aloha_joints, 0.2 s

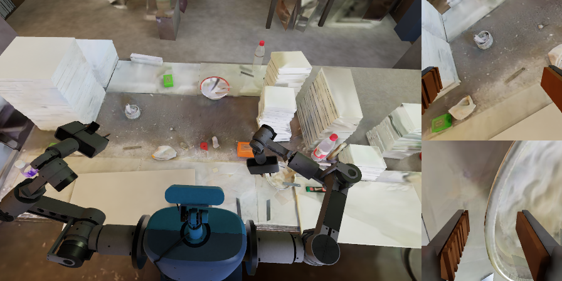R joints 18 66 -80 84 110 54, 359 -315 51, 0 -34 -94, -1 -94 34, 32. L joints -78 23 -116 -102 101 -18, 370 403 371, 77 0 -64, -35 -84 -41, 68. Camera -103 -46 1084, 53 2 -85, 4 -100 1
[-1.358, 0.402, -2.026, -1.788, 1.757, -0.312, 1.00, 0.317, 1.152, -1.391, 1.462, 1.921, 0.942, 0.48]

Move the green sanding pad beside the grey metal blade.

[-1.358, 0.402, -2.026, -1.788, 1.757, -0.312, 1.00, 0.343, 1.166, -1.376, 1.483, 1.936, 0.940, 0.47]
